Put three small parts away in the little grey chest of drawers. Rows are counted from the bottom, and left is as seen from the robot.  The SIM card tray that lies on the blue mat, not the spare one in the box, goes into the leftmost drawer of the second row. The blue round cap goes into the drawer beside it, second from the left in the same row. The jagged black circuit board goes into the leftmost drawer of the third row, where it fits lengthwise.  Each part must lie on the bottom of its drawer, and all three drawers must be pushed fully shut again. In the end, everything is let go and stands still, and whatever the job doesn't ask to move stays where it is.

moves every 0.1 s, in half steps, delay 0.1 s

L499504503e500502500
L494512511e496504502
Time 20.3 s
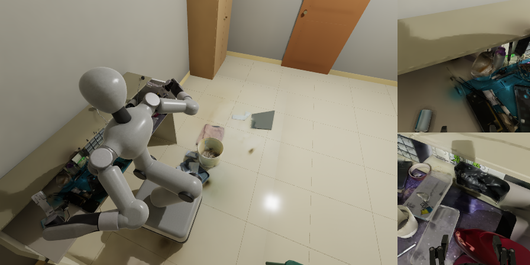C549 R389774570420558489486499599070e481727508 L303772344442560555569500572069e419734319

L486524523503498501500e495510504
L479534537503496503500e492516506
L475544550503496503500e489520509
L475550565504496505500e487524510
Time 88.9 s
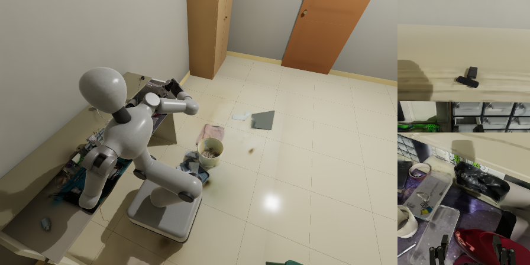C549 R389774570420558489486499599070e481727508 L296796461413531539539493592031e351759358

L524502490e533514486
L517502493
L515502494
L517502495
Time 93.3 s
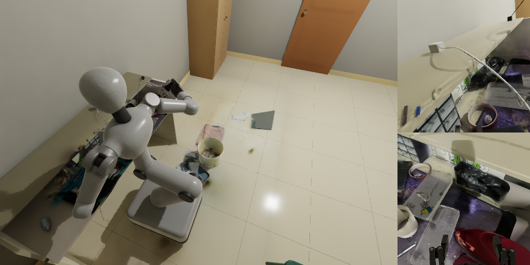C549 R389774570420558489486499599070e481727508 L323785481481528594596524512026e347752343

L529534466474542511500e472470481
L523536453471540508500e472470481
L520538444470538506500e474470481
L511536434469534504500e477470482
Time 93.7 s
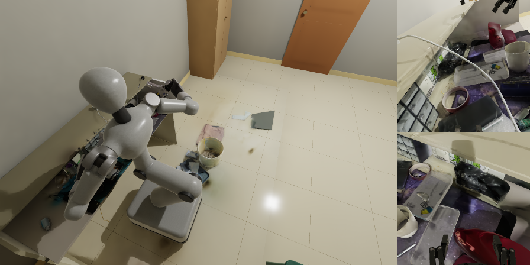C549 R389774570420558489486499599070e481727508 L331793473508546589593528477026e342746339

L507536425467530503500e479470481
L501532421468528503500e480470483
L500526419470526502500e482472484
L495522417470524502500e485472485
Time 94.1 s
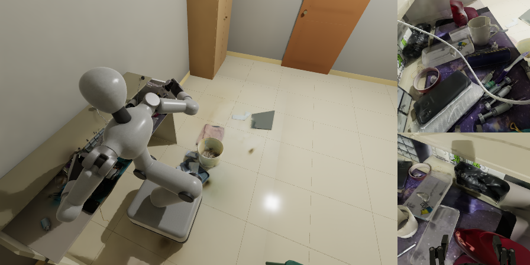C549 R389774570420558489486499599070e481727508 L333799459524562574586522454026e338741336

L493516418470520500500e487474486
L491510423473516498500e488476488
L492508430476514499500e490478487
L492506436478512500500e493482488
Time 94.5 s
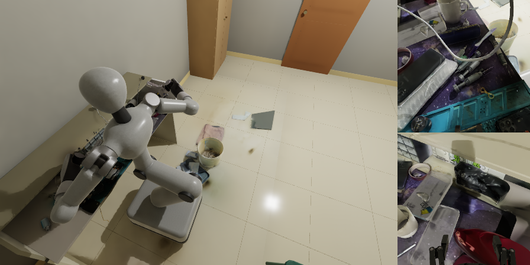C549 R389774570420558489486499599070e481727508 L333803443534575556578510439026e336737333

L492502445482508499500e493484490
L494498455486506497500e496486491
L495498467488506498500e496490495
L496500480494504501500e498494496
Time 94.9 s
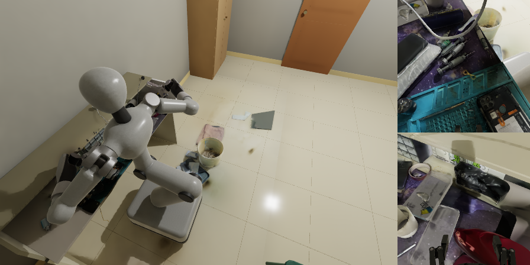C549 R389774570420558489486499599070e481727508 L332803433539581544574501433026e334734332

L496500491e499498498
L498500494
hold
hold
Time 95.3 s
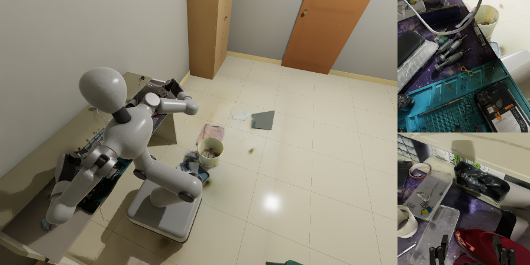C549 R389774570420558489486499599070e481727508 L332803431539582542574500432026e334733332

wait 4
L507504506
L512508512
L515508515
L514508513
L514508512e488492507
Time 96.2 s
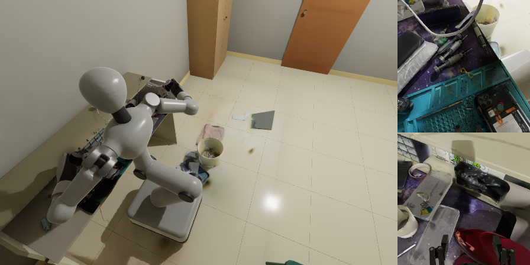C549 R389774570420558489486499599070e481727508 L333804433538582542574501432026e334734333

L514508512e485488506
L508506508
L506504508
L508504509
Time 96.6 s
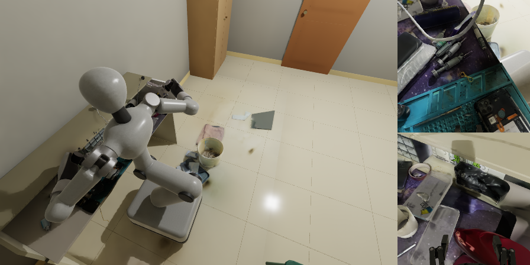C549 R389774570420558489486499599070e481727508 L335805435539582542573500432026e332733334

L508504508
L507506506
L507506506
L506508504e493492503
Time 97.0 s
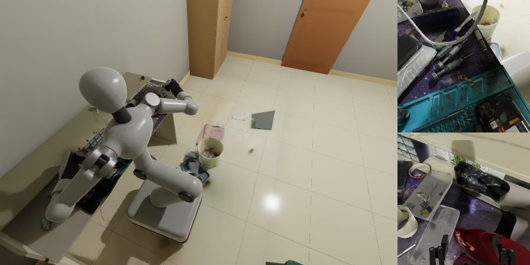C549 R389774570420558489486499599070e481727508 L336806436539582542573501432026e332734335

L503510501e491492504
L500508500
L500508500
L501510502
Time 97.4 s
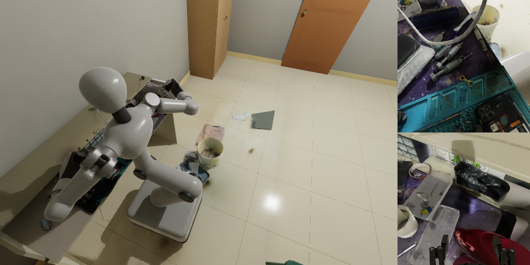C549 R389774570420558489486499599070e481727508 L337807437539582542573500432026e331733335

L501512502
L503512501
L503508501
L503506501500498500494
